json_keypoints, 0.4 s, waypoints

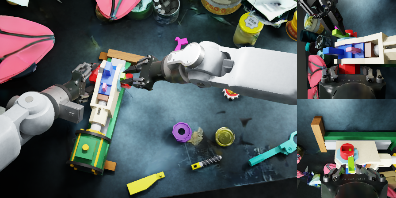R 517 0 167, 30 63 -72, -90 44 1, 25. L 558 75 126, 49 -54 -69, -64 32 -70, 66. Camera 91 33 1278, 30 -7 -95, -23 -97 0
{"right": {"points": [480.5, -75.8, 253.3, 537.3, -10.4, 167.2, 496.9, 9.5, 167.4]}, "left": {"points": [499.4, 140.0, 208.5, 530.4, 89.3, 95.7, 585.2, 61.6, 156.1]}}

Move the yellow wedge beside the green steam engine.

{"right": {"points": [474.7, -88.4, 267.4, 531.5, -22.9, 181.4, 490.7, -2.9, 181.7]}, "left": {"points": [490.8, 152.8, 221.5, 522.2, 102.8, 108.6, 577.0, 75.1, 168.9]}}
